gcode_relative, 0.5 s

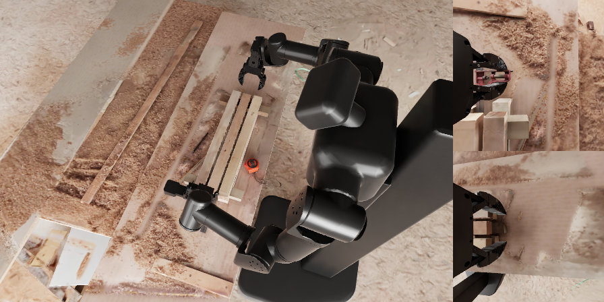R 358 -559 88, 6 1 -100, -100 1 -6, 76. L 416 120 35, 22 2 -97, 2 -100 -1, 34. Camera 145 522 1329, 15 -48 -86, -95 -30 0

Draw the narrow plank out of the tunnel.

T1 G91 G1 X3.3 Y20.7 Z-42.1 A1.2 B0.0 C-0.1 S75.2
T2 G91 G1 X1.6 Y72.2 Z0.4 A-0.1 B0.0 C0.0 S0.0
